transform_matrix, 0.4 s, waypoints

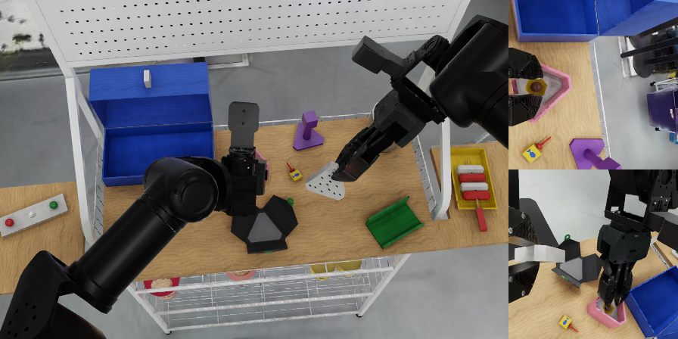R 518 -123 283, -27 61 -75, 81 -27 -51, 19. L 614 24 152, 55 -10 -83, -18 -98 0, 18. Camera 146 60 1100, 43 -5 -90, -11 -99 0
right matrix: 0.516 0.814 -0.266 0.518 0.744 -0.272 0.611 -0.123 0.425 -0.513 -0.746 0.283; gripper: 0.019
left matrix: 0.814 -0.176 0.554 0.614 -0.146 -0.984 -0.099 0.024 0.563 -0.001 -0.827 0.152; gripper: 0.018

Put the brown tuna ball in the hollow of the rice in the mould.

right matrix: 0.515 0.815 -0.265 0.519 0.744 -0.271 0.610 -0.117 0.425 -0.512 -0.747 0.284; gripper: 0.007
left matrix: 0.795 -0.205 0.570 0.615 -0.176 -0.979 -0.106 0.030 0.580 -0.017 -0.815 0.190; gripper: 0.023
